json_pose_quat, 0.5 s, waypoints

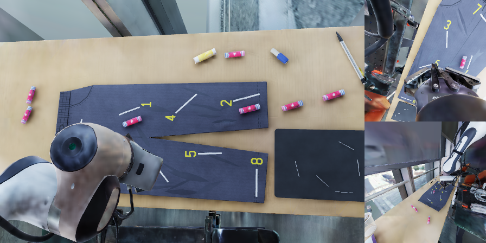R 484 42 67, -2 0 -100, 90 44 -2, 1. Camera 454 -191 850, 17 18 -97, 5 -98 -17
{"arm": {"position": [0.484, 0.042, 0.067], "rotation": [0.009, -0.531, -0.847, 0.007], "gripper": 0.001}}

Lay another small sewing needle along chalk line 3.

{"arm": {"position": [0.482, 0.137, 0.036], "rotation": [-0.001, -0.499, -0.867, 0.002], "gripper": 0.000}}
